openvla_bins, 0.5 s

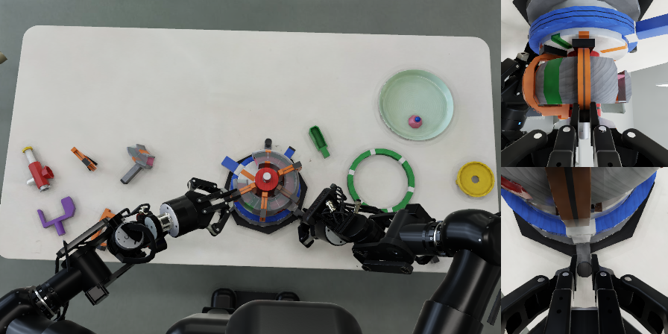R 130 115 1316, -36 -9 93, 63 -76 17, 18. L -38 62 1205, 77 -28 57, -45 -88 18, 13. Camera 1358, 0 -21 -98

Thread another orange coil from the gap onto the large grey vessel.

126 131 127 129 129 130 50 128 128 128 128 128 128 0
